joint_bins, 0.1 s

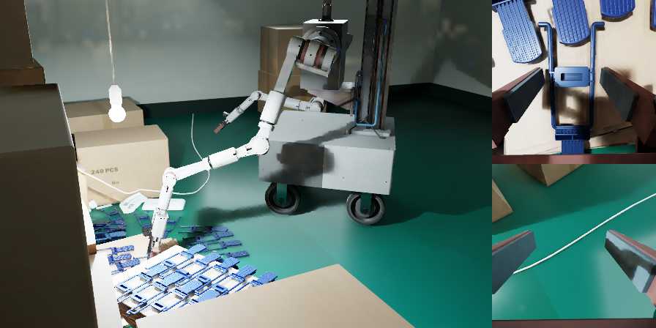R joints 111 -80 -86 -76 16 52 -7, 703 -388 211, 72 2 -69, -1 -100 -4, 78. L joints -106 -67 80 -51 -17 56 -10, 566 776 48, 24 15 -96, 52 -85 0, 67. Torso joints 43. Base. Head 58 49. Camera -191 2133 975, 26 -90 -34, -96 -27 0

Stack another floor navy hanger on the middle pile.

128 128 128 128 128 128 128 255 128 128 128 127 128 129 128 227 128 128 128 128 128 128
